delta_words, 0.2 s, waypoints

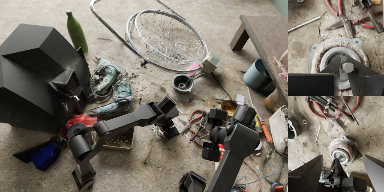R 265 659 253, -13 89 44, -23 40 -89, 54. L 145 778 350, 51 83 23, 42 -1 -91, 5. Camera 898, 2 84 54, 100 -3 0

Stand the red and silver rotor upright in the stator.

R right 1 tipaway 0 close 1 L down 12 tipaway 0 close 5
